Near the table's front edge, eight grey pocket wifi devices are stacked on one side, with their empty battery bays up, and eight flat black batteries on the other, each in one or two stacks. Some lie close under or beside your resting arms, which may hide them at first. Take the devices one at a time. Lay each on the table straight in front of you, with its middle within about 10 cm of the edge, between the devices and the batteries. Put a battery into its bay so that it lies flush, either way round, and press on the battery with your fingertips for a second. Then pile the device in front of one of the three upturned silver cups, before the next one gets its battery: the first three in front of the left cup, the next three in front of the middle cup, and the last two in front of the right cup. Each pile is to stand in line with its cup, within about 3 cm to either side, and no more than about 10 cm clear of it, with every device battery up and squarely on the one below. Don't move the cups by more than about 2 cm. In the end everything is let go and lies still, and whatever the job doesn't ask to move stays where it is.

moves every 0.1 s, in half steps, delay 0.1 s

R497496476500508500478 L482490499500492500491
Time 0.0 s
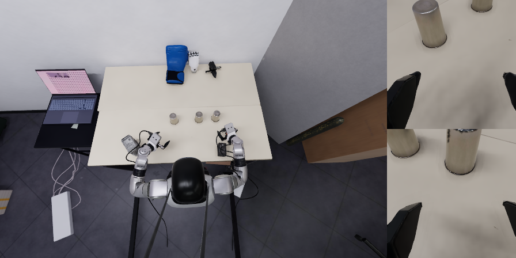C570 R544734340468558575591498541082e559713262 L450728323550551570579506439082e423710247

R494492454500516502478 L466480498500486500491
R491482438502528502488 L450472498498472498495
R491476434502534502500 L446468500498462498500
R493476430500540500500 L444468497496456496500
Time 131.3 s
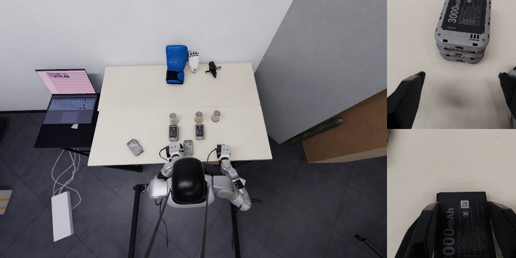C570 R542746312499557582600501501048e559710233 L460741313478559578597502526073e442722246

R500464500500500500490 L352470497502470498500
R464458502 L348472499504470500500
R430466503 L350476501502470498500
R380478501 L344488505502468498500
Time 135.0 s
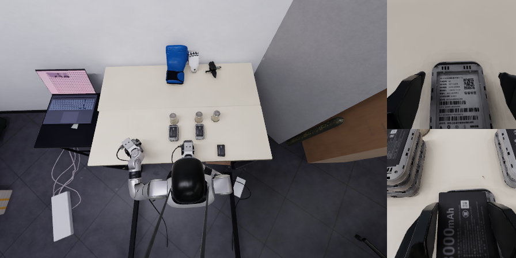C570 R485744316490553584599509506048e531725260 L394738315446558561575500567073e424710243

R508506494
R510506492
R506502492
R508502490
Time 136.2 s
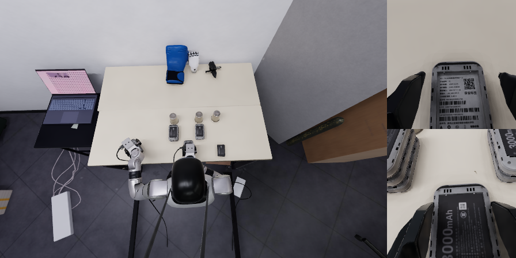C570 R488745315491552585599509506057e533725258 L394738315446558561575500567073e424710243

hold
hold
hold
R498496498494500490466
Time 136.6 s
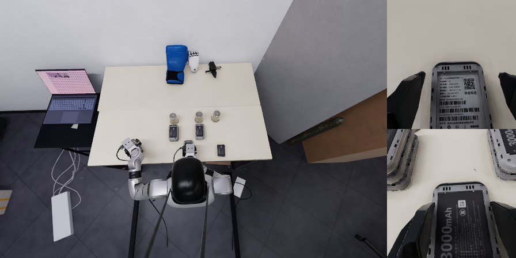C570 R488745314491553584599508506056e533725258 L394738315446558561575500567073e424710243

R498496498494500490466e487500513 Le500500502
R494494494487498481480
R502502496491502486500
R500506498494500492500
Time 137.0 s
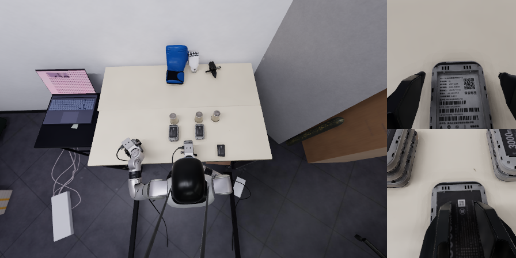C570 R487744313495557582600501506023e531725259 L394738315446558561575500567073e424710243

R506516502
R504520502
R502518502
R504520500
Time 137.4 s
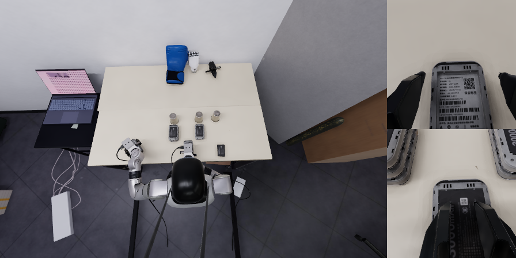C570 R487745314496557582600501505023e530725260 L394738315446558561575500567073e424710243

R504520498
R506518496496500494500
R506518494494498494500
R506516494494498494500
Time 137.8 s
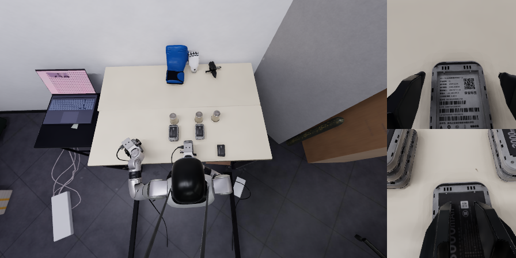C570 R487745314496556583600501504023e530725260 L394739315446558561575500567073e424710243

R506516494494498494500
R506516494494498496500
R504516494496498496500
R504516494496498496500
R504516494496500496500
R506518494494500494500
R506518494494500494500
R506518494494498494500
R506518494494498496500
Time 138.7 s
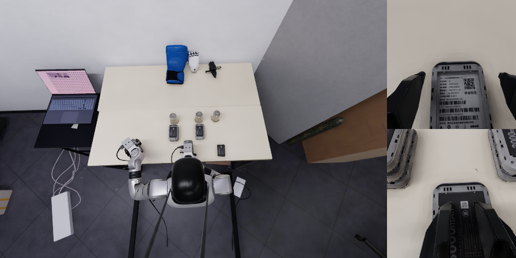C570 R487745315496556583600501504023e530725260 L394738315446558561575500567073e424710243

R504516494494498496500
R504516494494498496500
R504518492494498496500
R504516494494498496500
R504516494494498496500
R502502502494496496500
R497488512494494496500
R500490510496496498540
R500492508500500500540
R502498504500502500536
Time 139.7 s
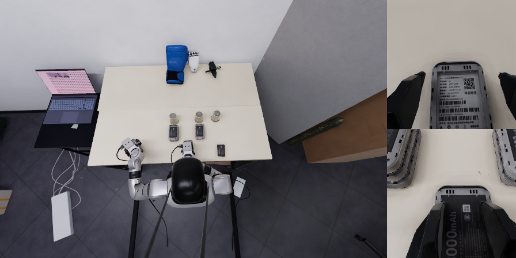C570 R486745315494558581600499508046e529724262 L394738315446558561575500567073e424710243

R502498504500502500517
R502498504500500500507
hold
hold
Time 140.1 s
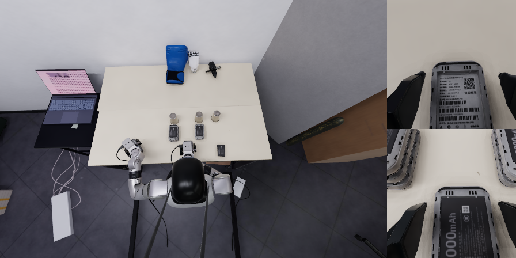C570 R486744316495558581600499507073e529724262 L394738315446558561575500567073e424710243

hold
hold
R502516500
R500532500
R500530498e497504482
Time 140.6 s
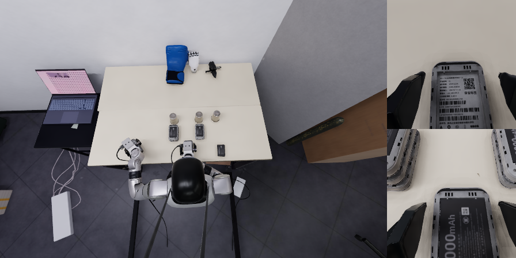C570 R486745316494558581600499507073e530724262 L394738315446558561575500567073e424710243

R500516498e495502486
R500504500500500500479
R502502502500502498479
R502502500500500498488
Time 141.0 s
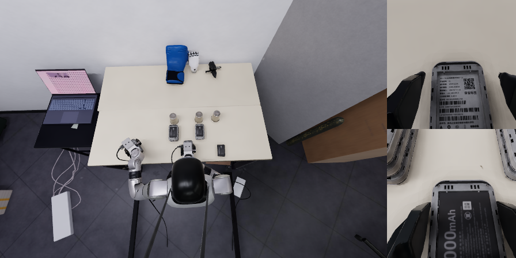C570 R486748316494559581600500508063e529725260 L394738315446558561575500567073e424710243

R502502500500500498490
R500502500500500500490
R500502500500500500490
R502470500
R502438498
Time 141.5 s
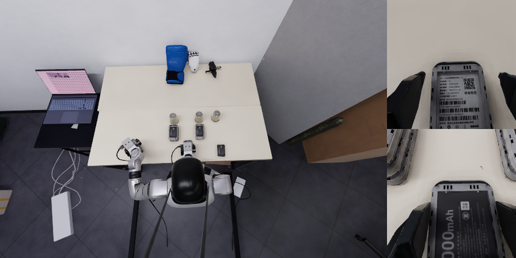C570 R486748316495559581600499507063e529725260 L394738315446558561575500567073e424710243

R497424514
R495448514e477496513 Le500500502
R501462522e475496513
R526462547500504502490
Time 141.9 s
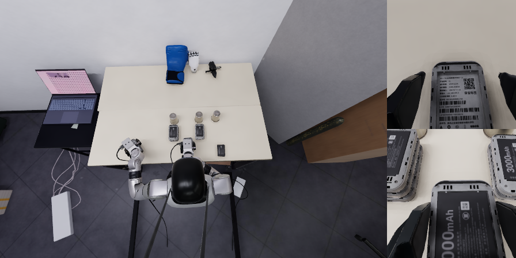C570 R486738318495558581600498508063e527724263 L394739315446558561575500567073e424710243

R551456576
R580484582500506502490
R595512576498506502490e555490526
R576524551498506504490
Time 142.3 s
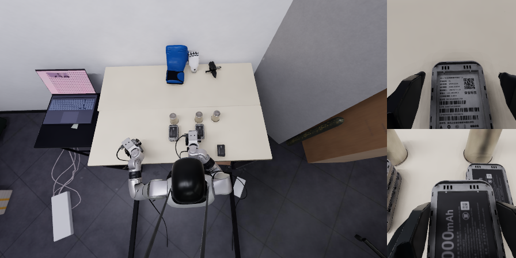C570 R497734330498558582600497505063e529722269 L394739314446558561575500567073e424710243

R551520532
R523510517
R510500510
R502494506
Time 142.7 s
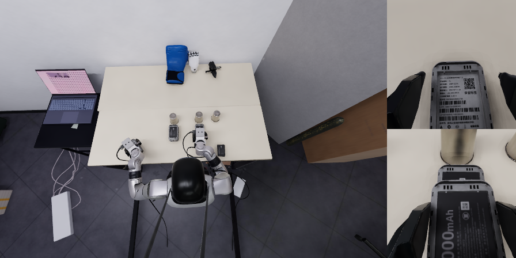C570 R505738335498559580600498504063e535722269 L394739314446558561575500567073e424710243

R502492504
R502494504
R502494504
R500494504
R500494502
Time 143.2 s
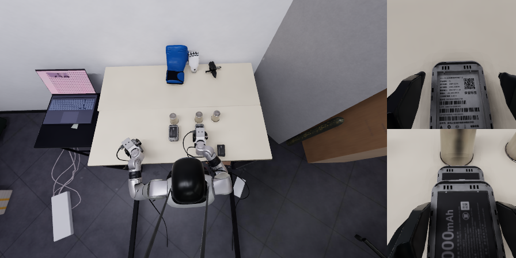C570 R505738335498559581600499503063e535722269 L394739314446558561575500567073e424710243

R500496502
R500496502
hold
hold
hold
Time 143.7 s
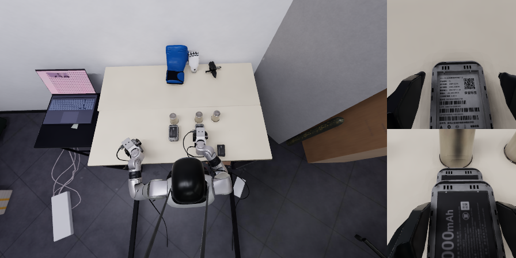C570 R506738335498559581600499503063e535721270 L394739314446558561575500567073e424710243

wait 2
R498502540498502498490
R499504578496504498490
R503518560494504498490
R511530521494506498490
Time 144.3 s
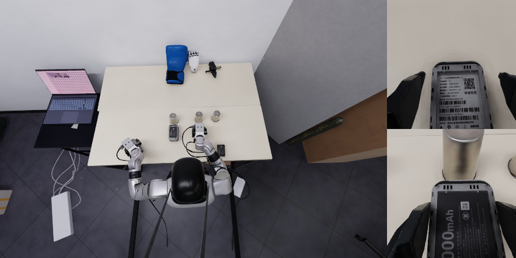C570 R504736344498558581600499503063e534719275 L394739314446558561575500567073e424710243

R508528496 L498524502500498502500
R504520494 L494548502500496504500
R500514496 L494542502
R500508498 L494520500
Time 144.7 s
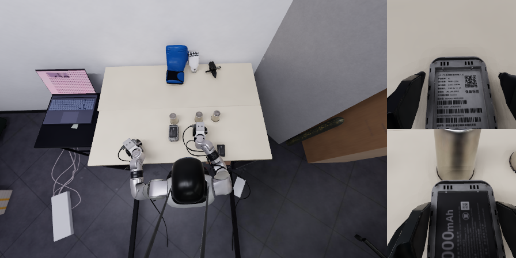C570 R505740344500560580600499501063e534719276 L394743315445558560574500568073e425712244

R500504500498500498514
R500504498498500498511
R500504498498500498507 L500502500500500500480
R502506498 L500502500500500500480
